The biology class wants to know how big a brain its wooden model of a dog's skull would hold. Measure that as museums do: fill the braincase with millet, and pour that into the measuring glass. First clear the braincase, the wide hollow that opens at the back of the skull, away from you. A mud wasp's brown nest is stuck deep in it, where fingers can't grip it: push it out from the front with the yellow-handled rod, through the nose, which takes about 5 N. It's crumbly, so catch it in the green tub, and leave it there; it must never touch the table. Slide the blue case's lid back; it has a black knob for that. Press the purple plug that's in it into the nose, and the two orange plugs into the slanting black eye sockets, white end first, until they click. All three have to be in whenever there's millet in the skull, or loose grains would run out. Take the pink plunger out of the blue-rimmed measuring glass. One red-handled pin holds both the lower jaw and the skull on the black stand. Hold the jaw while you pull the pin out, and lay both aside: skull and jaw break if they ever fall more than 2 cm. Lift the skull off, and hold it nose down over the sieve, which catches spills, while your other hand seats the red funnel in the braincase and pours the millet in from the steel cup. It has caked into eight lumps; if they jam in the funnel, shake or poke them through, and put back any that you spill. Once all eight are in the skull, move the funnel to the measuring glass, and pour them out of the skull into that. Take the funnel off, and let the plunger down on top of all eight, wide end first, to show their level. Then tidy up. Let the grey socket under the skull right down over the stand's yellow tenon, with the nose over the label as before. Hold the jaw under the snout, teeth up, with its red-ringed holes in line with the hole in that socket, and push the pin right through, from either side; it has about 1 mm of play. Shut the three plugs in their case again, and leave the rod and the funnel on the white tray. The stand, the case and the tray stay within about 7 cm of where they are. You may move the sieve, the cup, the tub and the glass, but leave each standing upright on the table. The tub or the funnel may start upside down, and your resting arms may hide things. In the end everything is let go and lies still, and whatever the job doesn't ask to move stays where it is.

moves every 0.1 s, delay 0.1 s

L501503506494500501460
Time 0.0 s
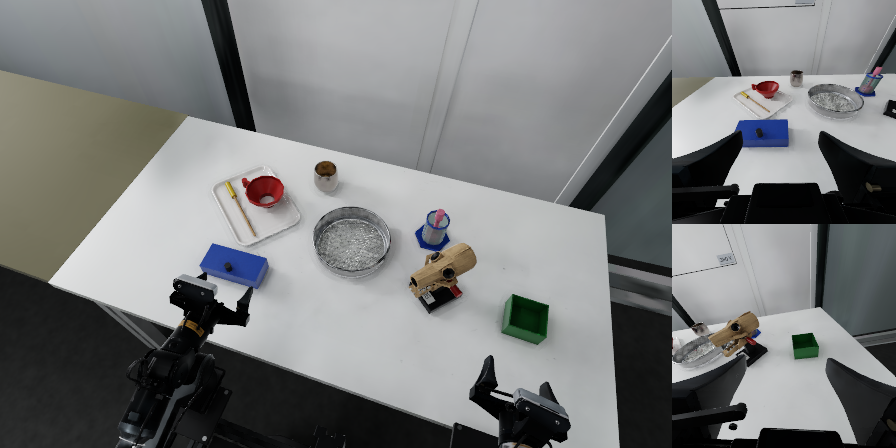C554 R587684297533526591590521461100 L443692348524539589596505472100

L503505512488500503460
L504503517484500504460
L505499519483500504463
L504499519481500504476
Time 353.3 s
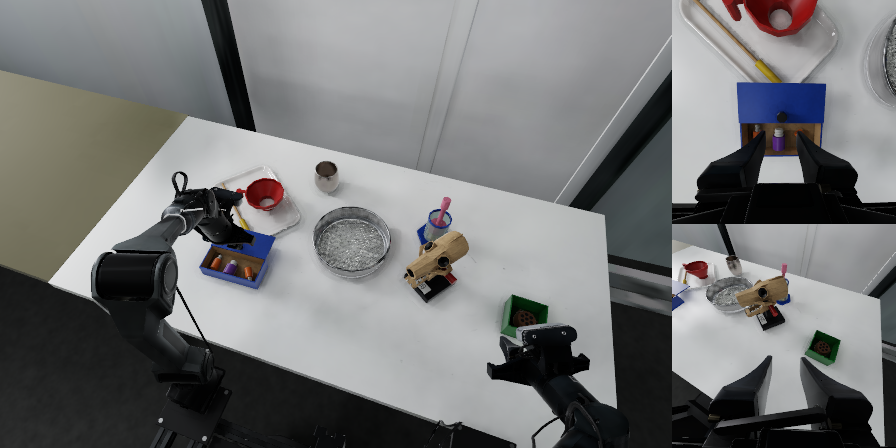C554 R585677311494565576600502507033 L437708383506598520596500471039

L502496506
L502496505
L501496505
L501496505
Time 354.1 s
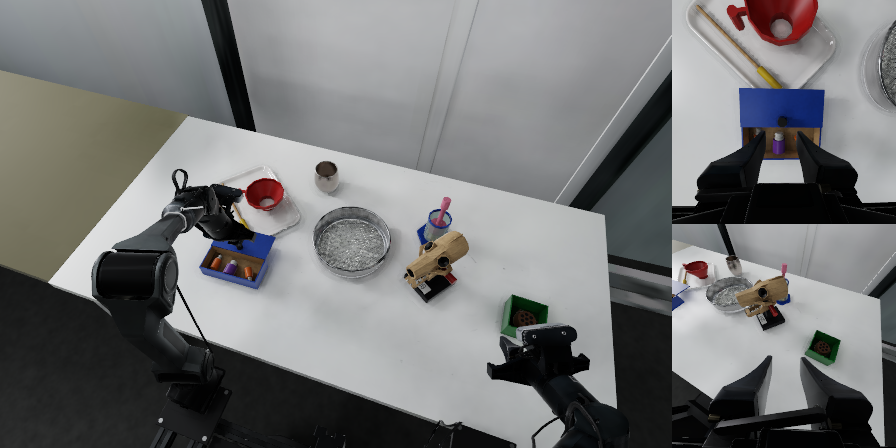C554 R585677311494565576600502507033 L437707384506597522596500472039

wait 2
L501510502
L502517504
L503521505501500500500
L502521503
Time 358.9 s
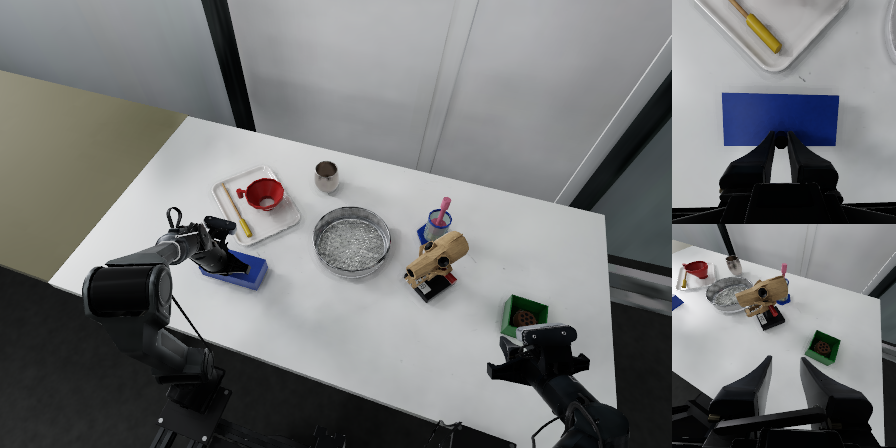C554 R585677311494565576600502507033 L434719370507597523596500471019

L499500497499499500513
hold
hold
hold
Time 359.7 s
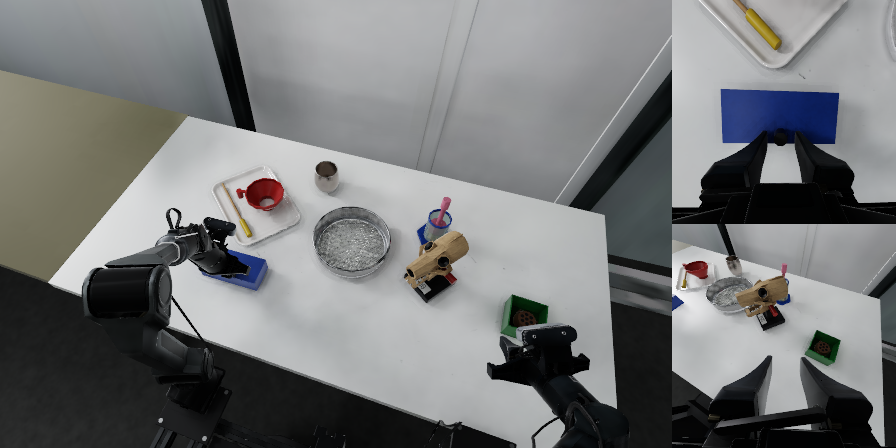C554 R585677311494565576600502507033 L434719369507597522596499472035

hold
L499487498
L499474495
L504460491503503498500
L509452489507506496500
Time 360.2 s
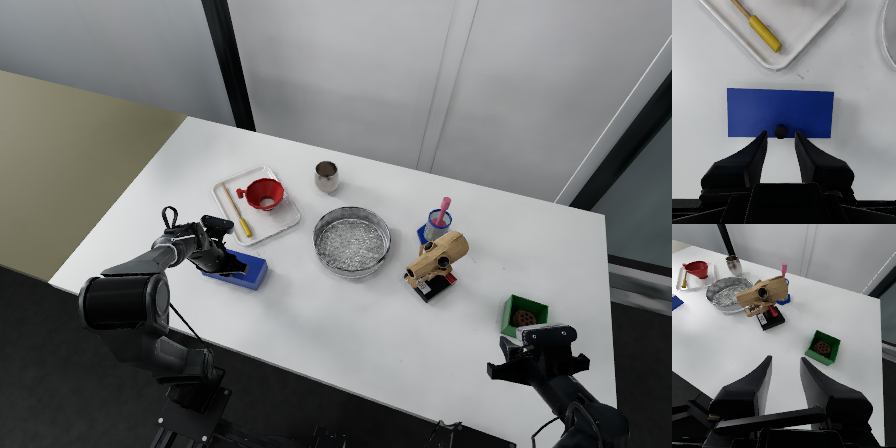C554 R585677311494565576600502507033 L433714368507597523596499472035

L517456489511511494500
L523462490514514492500
L527467490516516490500
L528470488516516490500
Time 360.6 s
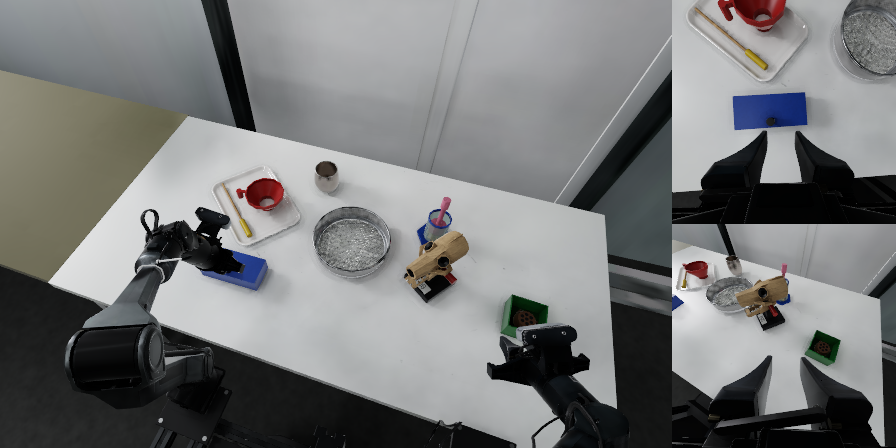C554 R585677311494565576600502507033 L438699365516593534592498461035

L529471487515516490500
L529470488515516490500
L529470488516517489500
L529469488516517489500
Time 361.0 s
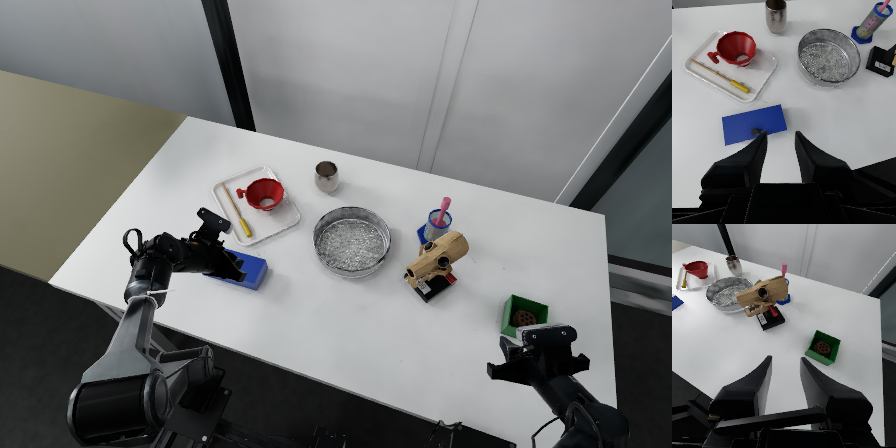C554 R585677311494565576600502507033 L446689360532583545584497446035

L528471488516516490500
L527473489515515491500
L518483493510510493500
L511491497505505496500
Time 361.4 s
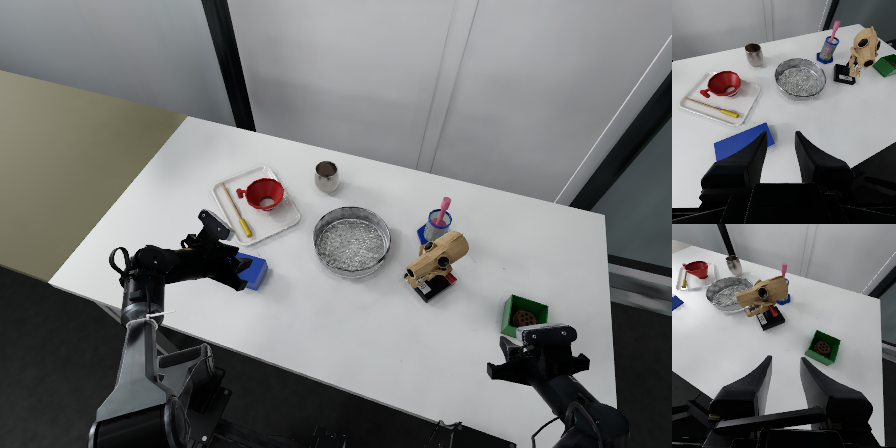C554 R585677311494565576600502507033 L454680357548571552574500433035

L506496499502502498500
L503498500
L503499500
L503499501
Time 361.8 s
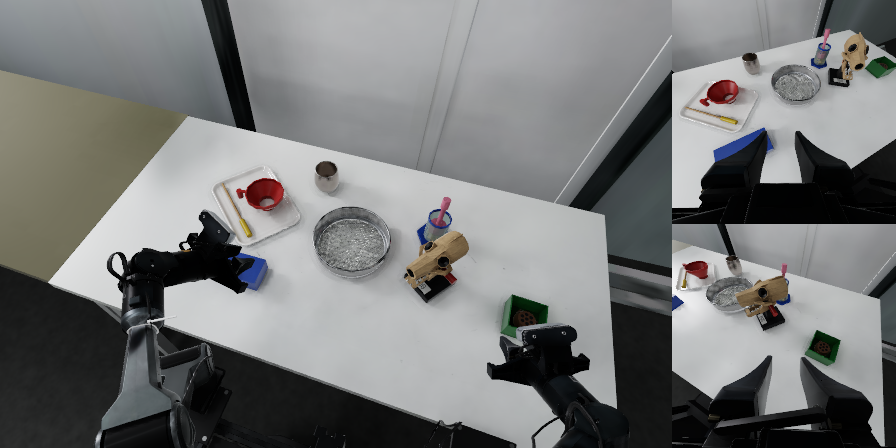C554 R585677311494565576600502507033 L455678356550568553572501431035

L503499501
L502499501
hold
hold
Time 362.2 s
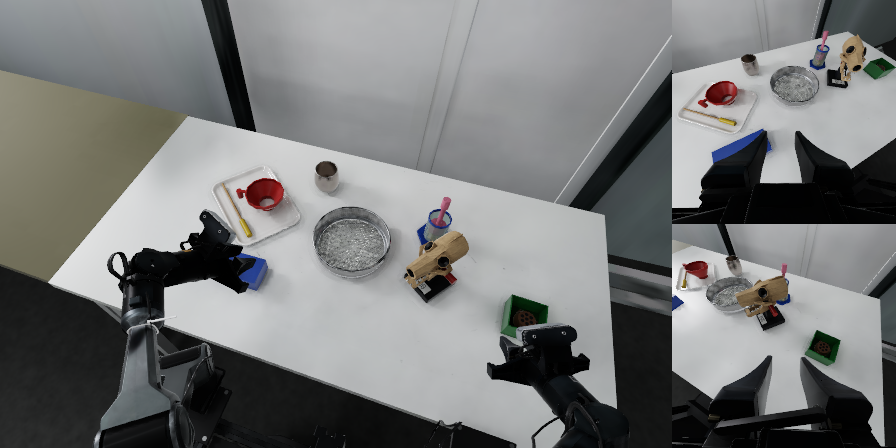C554 R585677311494565576600502507033 L456678356551568553572500431035

hold
hold
hold
hold
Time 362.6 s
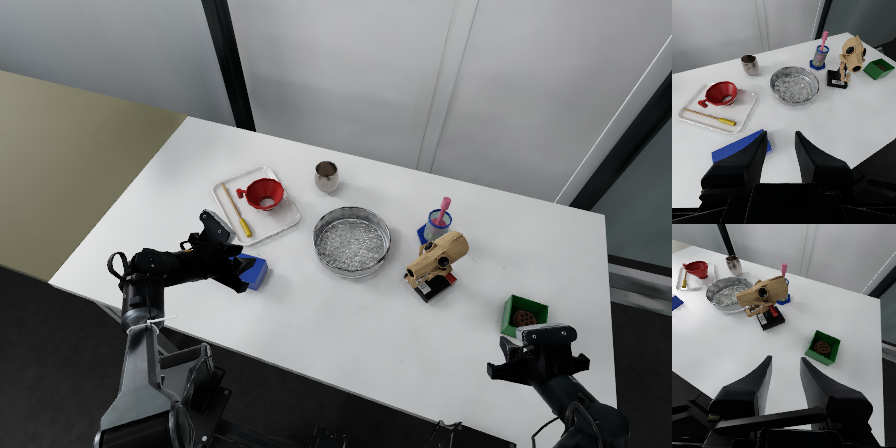C554 R585677311494565576600502507033 L456678356551568553572500431035

hold
hold
hold
hold
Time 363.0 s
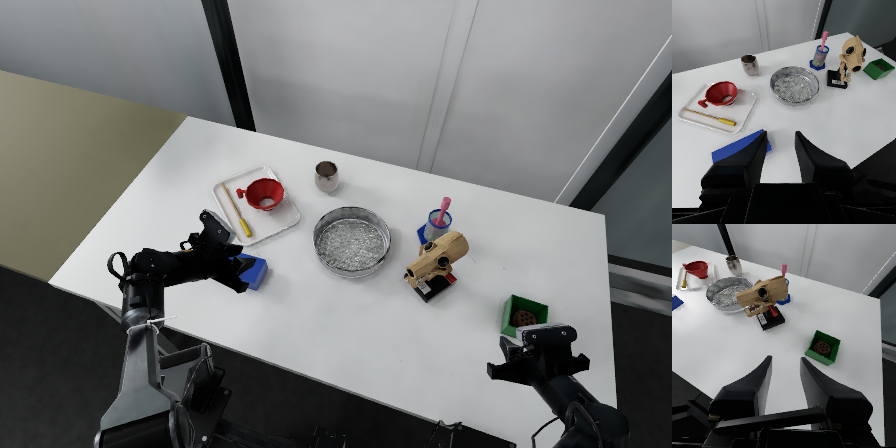C554 R585677311494565576600502507033 L456678356551568553572500431035

hold
hold
hold
hold
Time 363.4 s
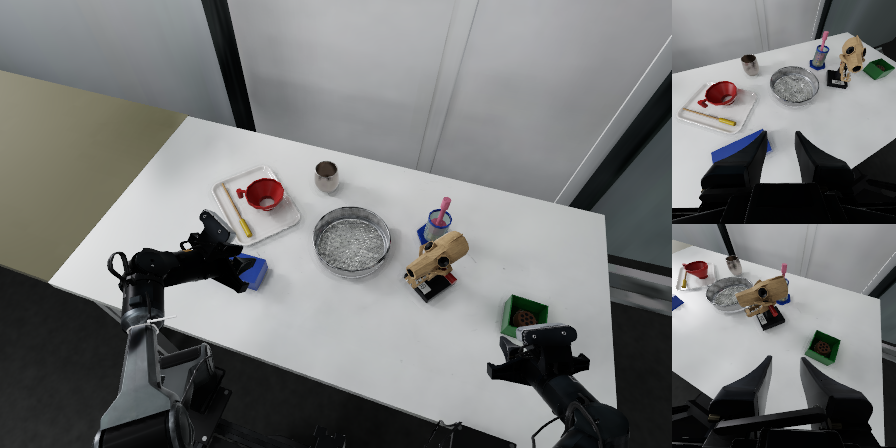C554 R585677311494565576600502507033 L456678356551568553572500431035

done
